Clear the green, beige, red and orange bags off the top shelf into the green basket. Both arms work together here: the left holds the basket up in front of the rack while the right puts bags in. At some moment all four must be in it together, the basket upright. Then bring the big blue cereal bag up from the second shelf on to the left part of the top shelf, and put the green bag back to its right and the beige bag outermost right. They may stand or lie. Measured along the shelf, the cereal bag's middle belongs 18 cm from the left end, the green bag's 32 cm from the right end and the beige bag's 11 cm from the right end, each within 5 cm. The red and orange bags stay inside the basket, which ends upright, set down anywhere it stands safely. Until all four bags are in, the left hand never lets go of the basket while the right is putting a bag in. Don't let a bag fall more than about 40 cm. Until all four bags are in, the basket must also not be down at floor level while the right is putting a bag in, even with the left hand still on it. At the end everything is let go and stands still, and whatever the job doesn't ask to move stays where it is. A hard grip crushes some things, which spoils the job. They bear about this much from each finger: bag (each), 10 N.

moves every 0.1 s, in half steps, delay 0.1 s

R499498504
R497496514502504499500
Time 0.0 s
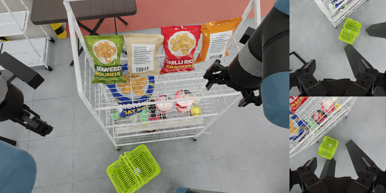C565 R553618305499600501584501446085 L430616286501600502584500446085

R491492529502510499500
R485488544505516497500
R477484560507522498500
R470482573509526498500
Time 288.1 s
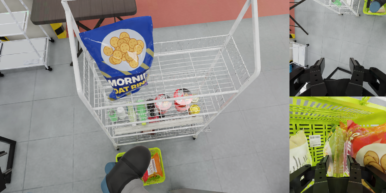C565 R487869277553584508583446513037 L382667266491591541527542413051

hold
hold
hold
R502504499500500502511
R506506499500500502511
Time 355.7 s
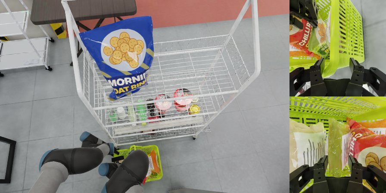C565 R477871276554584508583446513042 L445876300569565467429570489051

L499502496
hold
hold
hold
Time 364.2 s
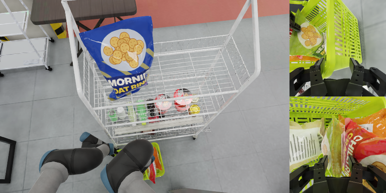C565 R490864279545589508587454516042 L445876300569564467429570489051

R499510498501500496500
R500510498501500496500
R500510498
R499508498
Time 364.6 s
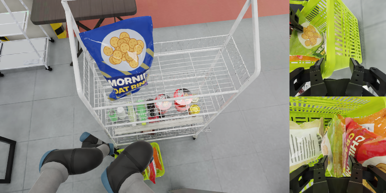C565 R490866279548587508586451516042 L445876300569564467429570489051

R499508498500500498500
R500508498
R500508498
R500508498500498498500
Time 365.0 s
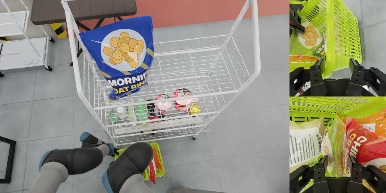C565 R491867279549587508585450516042 L445876300569564467429570489051

R500508498
R500506498
R500506498
R500506498
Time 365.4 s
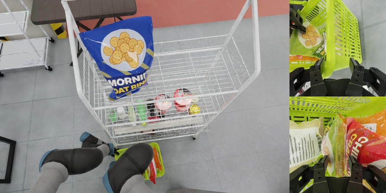C565 R491868279550586509585450516042 L445876300569564467429570489051

R500508498
R502506499502500499500
R502506499
R500504498
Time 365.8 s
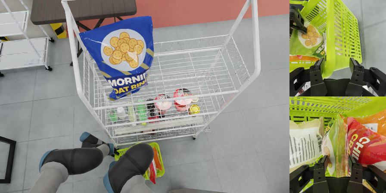C565 R491869279550586509585449516042 L445876300569564467429570489051

R500506498
R500506498
R500506498
R500504498
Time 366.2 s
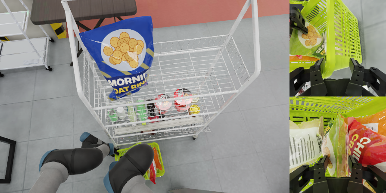C565 R491870279550586509585449516042 L445876300569564467429570489051

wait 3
R500502498
R500504500
R502506500
R502506500
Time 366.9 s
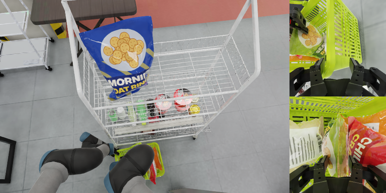C565 R491871279550586509585449516042 L445876300569564467429570489051

R502504499
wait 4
R500504500
R502504500
R502504500
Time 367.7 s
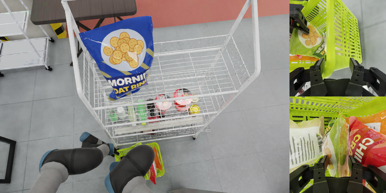C565 R491872279550586510585449516042 L445876300569564467429570489051

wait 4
R502502499
R502504499
hold
hold
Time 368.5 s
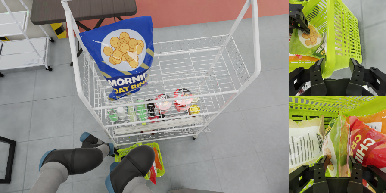C565 R492872279550586510584449516042 L445876300569564467429570489051

hold
hold
R502502500
R502504500
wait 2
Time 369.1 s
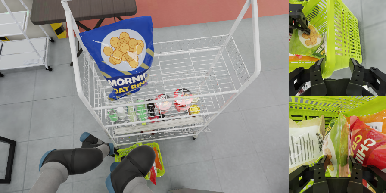C565 R492873279550586510585449516042 L445876300569564467429570489051

hold
hold
R500502498
R502502499
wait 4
R500502498
R500504498
R500504498
hold
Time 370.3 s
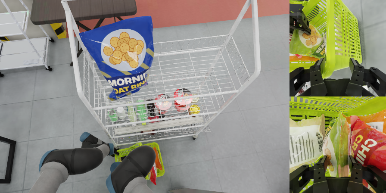C565 R492874279550586510585449516042 L445876300569564467429570489051

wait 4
R500502500
R502504499
R502504499
hold
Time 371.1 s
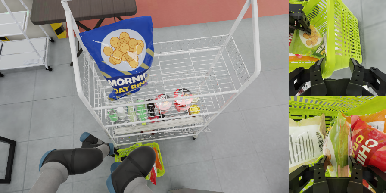C565 R493874279550586510585449516042 L445876300569564467429570489051

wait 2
R502500500499500494500
R502502500501500488500
R502502500500500490500
hold
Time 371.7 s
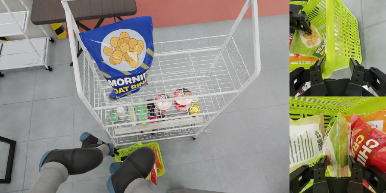C565 R493874279554584510582445516042 L445876300569564467429570489051

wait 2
R502502499
R502504499
R502502499
R502502500
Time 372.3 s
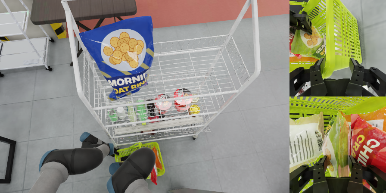C565 R493875279554583510582445516042 L445876300569564467429570489051

hold
hold
hold
hold
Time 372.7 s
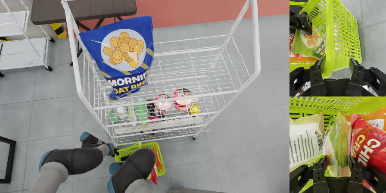C565 R493875279554583510582445516042 L445876300569564467429570489051

R504500499
R504502499
R504502499
R504502501
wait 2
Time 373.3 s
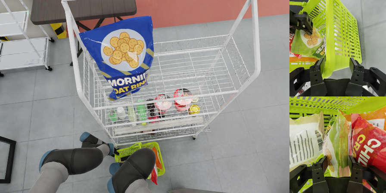C565 R493875279554583510582445516042 L445876300569564467429570489051

hold
hold
hold
hold
hold
R502502499
R504504499
R504504499
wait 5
R504504499
R504504499
hold
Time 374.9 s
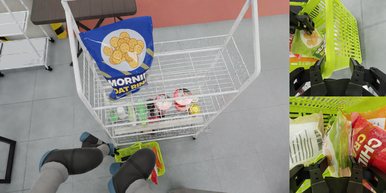C565 R494876279554583510582445516042 L445876300569564467429570489051

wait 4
R504504499
R504504499
R502504499
hold
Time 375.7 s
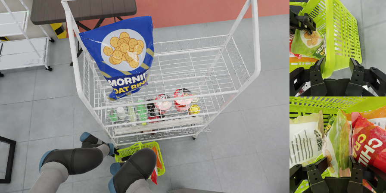C565 R494876279554583510582445516043 L445876300569564467429570489051

hold
hold
hold
R502502499
R504504499
R504504499
R504502499
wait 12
R500500498
R499496498
R496492499500498500500
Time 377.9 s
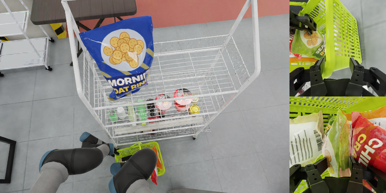C565 R494877279554583510582445516043 L445876300569564467429570489051

R492488498
R490486500
R485484501500498502500
R484484504
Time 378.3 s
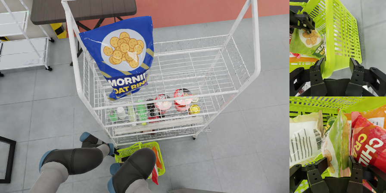C565 R494875278555583510581444516043 L445876300569564467429570489051

R482482506501498504500
R482484508
R481484510501498506500
R485490513
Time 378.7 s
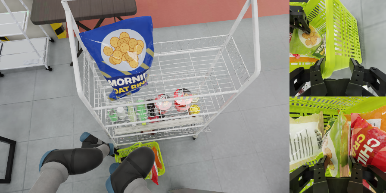C565 R493873278554584510582445517042 L445876300569564467429570489051

R486492513
R486494513
R486494513
R486494515
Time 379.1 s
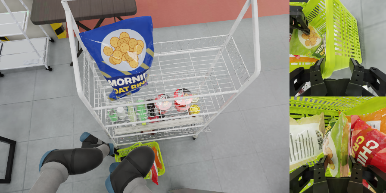C565 R492872279553584510583446518042 L445876300569564467429570489051

R488494516
R488494516
R486494517
R486494517
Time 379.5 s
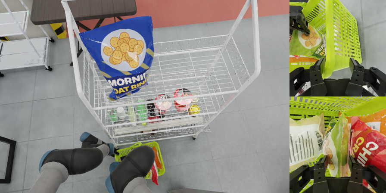C565 R492872280553584510583446518042 L445876300569564467429570489051

R486494517
R487494518
R487494518
R487494518
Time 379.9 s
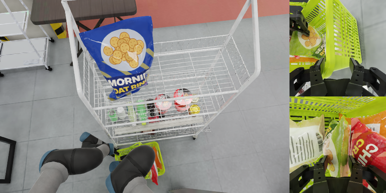C565 R492872281553584510583447518042 L445876300569564467429570489051

R486494515
R486496515
R486496513
R489496512
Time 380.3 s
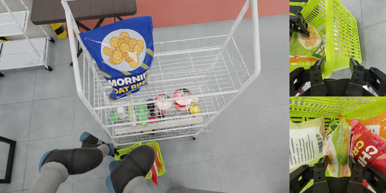C565 R492872282552585510583447518042 L445876300569564467429570489051

R492496508
R492496508
R492496506
R495496505
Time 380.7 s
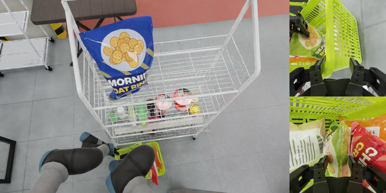C565 R491872283552585511583447518042 L445876300569564467429570489051

R495498503
hold
hold
hold
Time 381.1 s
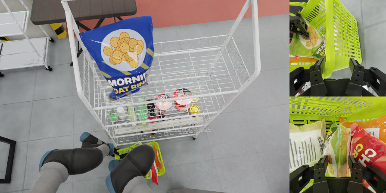C565 R490872283552585511583447518042 L445876300569564467429570489051

hold
R500502500
R502504500
R502506499
R504506499
R504506499
R505504497
